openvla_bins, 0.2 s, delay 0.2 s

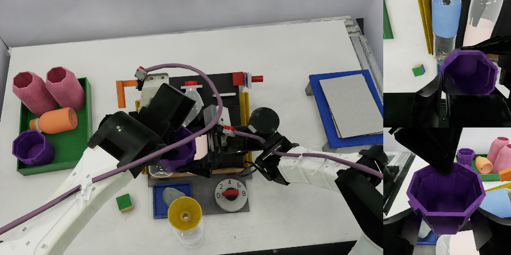R -26 54 764, -99 9 -4, -10 -89 44, 76. L -72 35 720, -6 -14 99, 100 -8 4, 6. Camera 888, -2 -43 -90

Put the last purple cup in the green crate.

128 128 128 128 128 128 255 128 128 128 128 128 128 0
